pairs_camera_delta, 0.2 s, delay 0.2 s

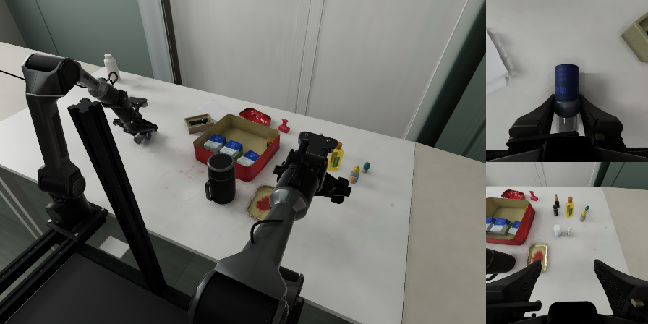R 165 51 704, 28 18 94, 90 29 -32, 96. L -377 -102 1131, 9 44 90, 97 16 -18, 40. Camera 703, 0 -74 -67

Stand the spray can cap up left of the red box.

R: position x=+0 y=+0 z=+0 rotation rx=+0.0 ry=+0.1 rz=+0.0 grip=-1 | L: position x=+0 y=-25 z=-23 rotation rx=+0.0 ry=-0.1 rz=+0.2 grip=-40
